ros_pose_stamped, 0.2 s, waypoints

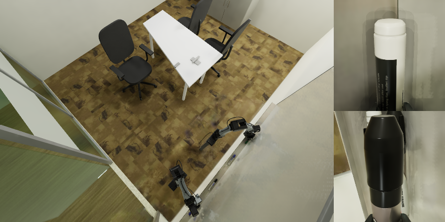R 246 -382 83, 41 -3 -91, 90 -11 41, 16. L 287 557 17, 50 -1 -87, 86 -3 50, 15. Camera -92 -374 1735, -27 29 -92, 72 69 0
right_pose: {position: {x: 0.2462, y: -0.3818, z: 0.0830}, orientation: {x: 0.729, y: 0.651, z: 0.146, w: 0.153}}
right_gripper: {position: 0.0160}
left_pose: {position: {x: 0.2869, y: 0.5570, z: 0.0168}, orientation: {x: 0.693, y: 0.673, z: 0.184, w: 0.183}}
left_gripper: {position: 0.0151}

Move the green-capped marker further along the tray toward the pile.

right_pose: {position: {x: 0.2494, y: -0.3881, z: 0.0672}, orientation: {x: 0.691, y: 0.696, z: 0.149, w: 0.127}}
right_gripper: {position: 0.0112}
left_pose: {position: {x: 0.2844, y: 0.5533, z: 0.0089}, orientation: {x: 0.695, y: 0.673, z: 0.173, w: 0.186}}
left_gripper: {position: 0.0099}
